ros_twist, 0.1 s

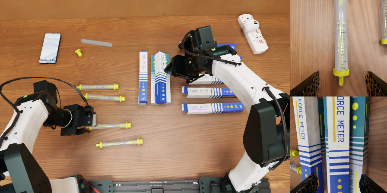R 412 -77 103, 23 50 -83, -2 -85 -52, 47. L 230 246 59, 0 -42 -91, -100 0 0, 50. Camera 68 26 801, 34 0 -94, -3 -100 -1

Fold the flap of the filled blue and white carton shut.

right_twist: {linear: {x: 0.000, y: 0.016, z: -0.026}, angular: {x: 0.00, y: 0.00, z: 0.00}}
right_gripper: {position: 0.045}
left_twist: {linear: {x: 0.000, y: 0.000, z: 0.000}, angular: {x: 0.00, y: 0.00, z: 0.00}}
left_gripper: {position: 0.050}
